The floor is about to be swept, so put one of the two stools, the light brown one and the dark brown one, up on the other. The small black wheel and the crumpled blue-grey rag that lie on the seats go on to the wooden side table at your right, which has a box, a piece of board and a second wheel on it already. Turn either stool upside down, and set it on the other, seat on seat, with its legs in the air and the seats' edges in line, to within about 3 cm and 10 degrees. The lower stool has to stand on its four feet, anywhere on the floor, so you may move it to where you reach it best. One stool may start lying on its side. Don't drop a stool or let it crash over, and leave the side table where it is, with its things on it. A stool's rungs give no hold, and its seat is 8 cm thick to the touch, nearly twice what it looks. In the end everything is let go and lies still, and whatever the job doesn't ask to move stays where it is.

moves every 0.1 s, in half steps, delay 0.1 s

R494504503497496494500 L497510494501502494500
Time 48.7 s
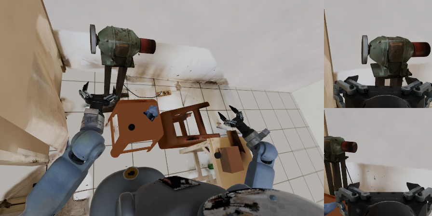C559 R650661340450524583585498552104e667668195 L484659346498525597600499502104e442672198

R491508505494492489500 L496520486502506488500
R481516511489484477500 L484544470501510480500e470444423
R476524515486478470500e577420534 L476558457503512473500e471432401
R468524520483472464500e588398553 L461576431505516475500
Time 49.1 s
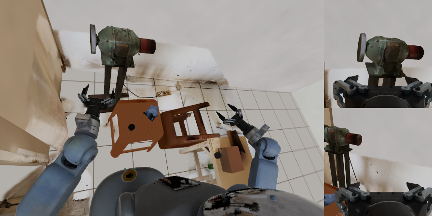C559 R647663343446537576578489561104e676660201 L483664342510520598599484493104e441665186

R467532525481472460500 L452584409509518473500
R458534532480470458500 L435586388508514483500
R450536535481470460500 L427580374509512491500
R444540538483476466500 L426570368506512499500
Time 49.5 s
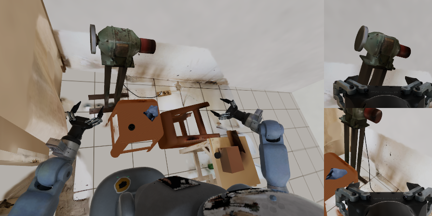C559 R638669349446562557558478579104e690637217 L475676321527507596593472476104e444651162

R440544538486480472500e529372601 L422564367505510505500
R433548531488490483500e515384587 L426550364503508510500
R431550525491498493500 L426550364500506512500
R417562515493508505500 L432542364498506516500
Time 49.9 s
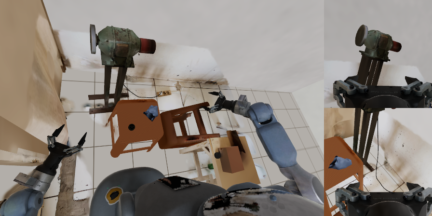C559 R625677357451572549549477584104e694614236 L463685293535504594592478467104e453640146

R403564513494514513500 L431538362496506517500
R393574500491526521500 L433534359494506517500
R389574500489536526500 L431530360492506519500
R392574488485540524500 L435526359491506521500e548472465
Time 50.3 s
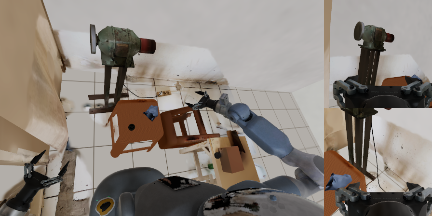C559 R604688361451566557569490572104e690600253 L451691265541511591591489461104e461631136

R397564487484542518500 L435524359489504522500e550480469
R407556482484544514500 L441518375490502519500
R413552479483544512500 L449514388490502517500
R422548472483546508500 L463510418491502511500
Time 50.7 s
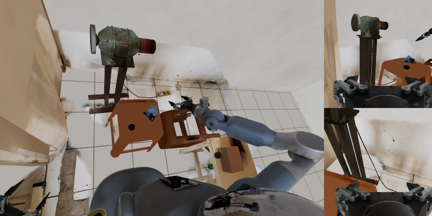C559 R586700360465567565590506543104e677596276 L441695240542522588590499457104e468626132

R430544471482546504500 L472506443493500507500
R435538464482546502500 L486502474e512504496
R445534463482546500500 L494500489e512510496
R448530460480546499500
